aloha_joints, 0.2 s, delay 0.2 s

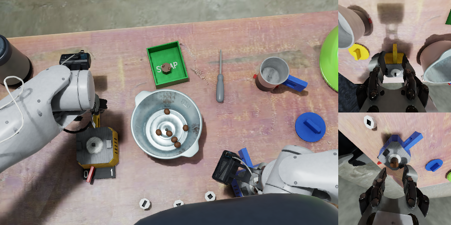R joints -2 -34 -31 -130 -23 23 65, 215 -195 130, 0 -1 -100, 86 -51 0, 45. L joints 22 -54 -2 -80 1 40 -56, 440 201 94, 9 0 -100, -3 -100 0, 40. Camera 194 27 1082, 22 -2 -98, -9 -100 0
[0.377, -0.934, -0.042, -1.398, 0.024, 0.705, -0.984, 0.34, -0.036, -0.585, -0.539, -2.267, -0.410, 0.399, 1.139, 0.37]

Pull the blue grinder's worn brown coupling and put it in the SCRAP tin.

[0.375, -0.934, -0.043, -1.399, 0.024, 0.705, -0.983, 0.34, -0.084, -0.615, -0.559, -2.212, -0.429, 0.401, 1.096, 0.38]
